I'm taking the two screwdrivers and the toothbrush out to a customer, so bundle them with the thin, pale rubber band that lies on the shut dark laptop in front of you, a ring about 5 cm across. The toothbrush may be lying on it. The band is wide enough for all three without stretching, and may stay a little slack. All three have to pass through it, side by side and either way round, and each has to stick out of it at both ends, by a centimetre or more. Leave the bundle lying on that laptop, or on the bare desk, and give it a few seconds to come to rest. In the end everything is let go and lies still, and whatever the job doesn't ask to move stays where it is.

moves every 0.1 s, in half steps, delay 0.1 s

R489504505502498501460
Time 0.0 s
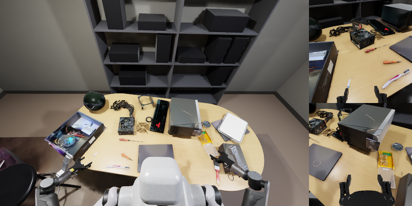C548 R621728334464557574591504541064e613720218 L386756329538556573588502452070e412704218

R480508511505496505460
R474510513508494506460e500490492
R482508511505496503474e505478486
R485516506500496502485
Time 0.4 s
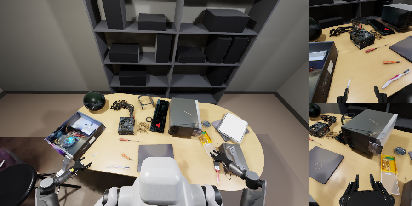C548 R618729337461553575590505544018e613720218 L386756329538556573588502452070e412704218

R476512510503494503495
R472510513506494507500
R472510513508494506500e501494498
R474510513507494504500e503490495
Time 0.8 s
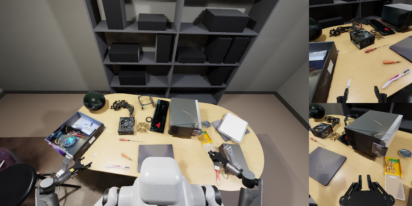C548 R613730339456548575588506548013e613719218 L386756329538556573588502452070e412704218

R476516510503494505500
R480512509503494505500
R480510511505494505500
R476510512505494503500
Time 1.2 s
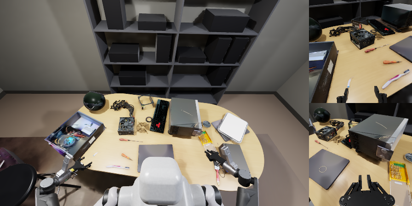C548 R608733341451545575585507552013e613719218 L386756329538556573588502452070e412704218

R475512515505494503500
R475510515507494502500
R474510513507494504500
R474510513507494504500e503500503
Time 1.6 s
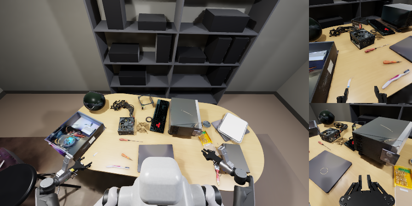C548 R603735343447541574583506556013e613721219 L386756329538556573588502452070e412704218

R476512512505494503500e505500505
R480514509503494503500
R480510509505496503500
R476510512506496500500
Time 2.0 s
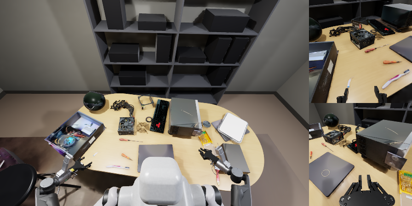C548 R598738346443536574580506559013e613722220 L386756329538556573588502452070e412704218

R474512511506494500500
R472510511506492500500
R474512513506494500500
R474512513506494500500
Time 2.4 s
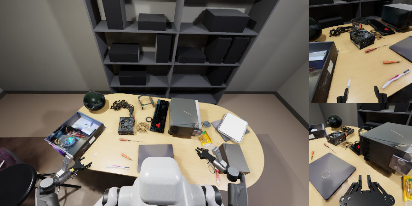C548 R593740348440533573578503563013e613724222 L386756329538556573588502452070e412704218

R474512511504494501500
R480510509504496501500
R480510509506494499500
R478512510506494499500
